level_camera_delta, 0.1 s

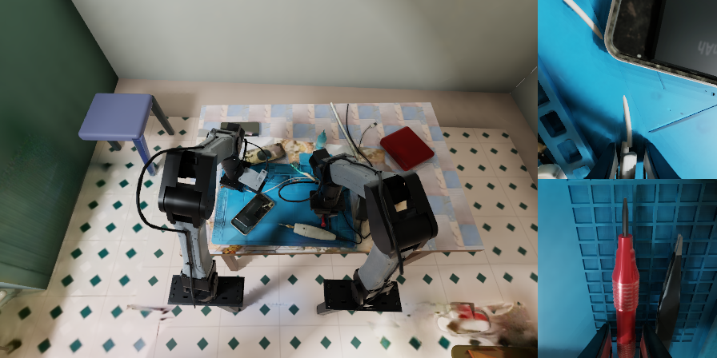R 170 847 325, 0 99 -15, 100 -1 -4, 19. L -95 847 426, 15 99 -8, -42 -1 -91, 19. Camera 865, 0 88 47, 100 1 0

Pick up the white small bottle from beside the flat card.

R498464506504495504513 L498475501500500500509
